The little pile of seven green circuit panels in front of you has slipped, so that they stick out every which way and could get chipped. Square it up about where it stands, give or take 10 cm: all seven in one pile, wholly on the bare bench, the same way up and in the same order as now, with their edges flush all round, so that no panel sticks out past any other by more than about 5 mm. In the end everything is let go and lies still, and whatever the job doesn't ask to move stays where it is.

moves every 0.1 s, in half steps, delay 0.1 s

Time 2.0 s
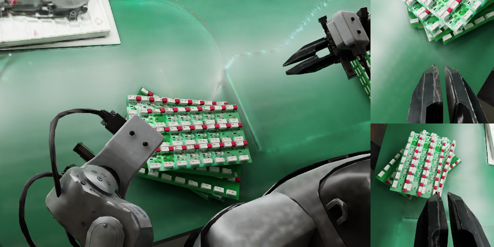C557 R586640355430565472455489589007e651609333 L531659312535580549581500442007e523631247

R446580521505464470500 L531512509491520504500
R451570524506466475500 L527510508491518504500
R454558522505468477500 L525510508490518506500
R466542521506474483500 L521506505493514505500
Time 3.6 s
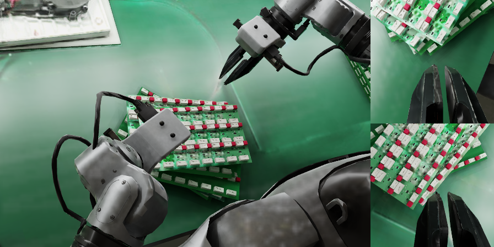C557 R571660359458579454427501569007e624617347 L538662314539585536570498429007e514627256

L507498497e504508501
L504496499e504510501
L504496501e503510503
L504496501e503510503
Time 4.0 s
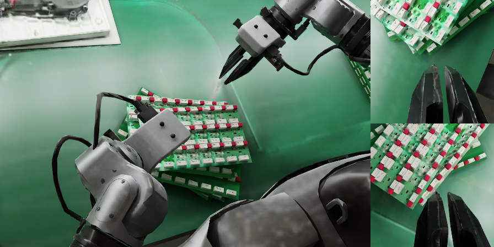C557 R571660359458579455427501569007e624617347 L538662314539585535570497429007e514626256

R497508503505500497500 L513504497500504502500
R496518507508498494500 L520514494499504504500e478462507
R496526509510498490500 L532520487493506503500
R500532510511498488500 L538522486494506501500
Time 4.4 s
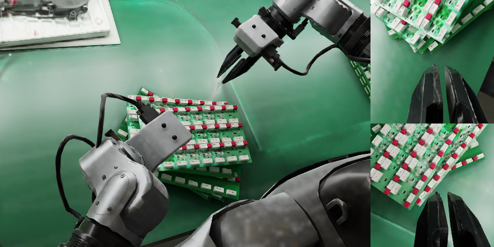C557 R570660359459580456427500568007e623617347 L538663314536587535570500429007e512623257

R502526509509500490500 L531518489494504499500
R503528507509498490500 L532520485494504499500
R501530506509498490500e487492505 L531522489496504501500
R500534508511498488500e483492504 L534524487493506503500
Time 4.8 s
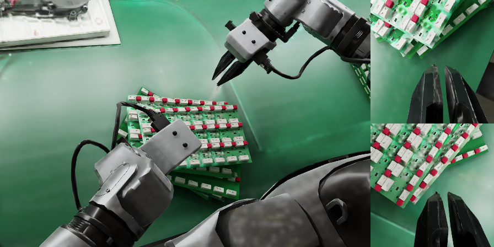C557 R569664360463584460426500567007e621617347 L542666313534588533569500428007e509619261

R501534506509500490500 L534526485491506502500
R501536504507500489500 L532530478487504503500
R501526504506498491500 L527524480489504502500
R505526507509498490500 L525524481491504502500
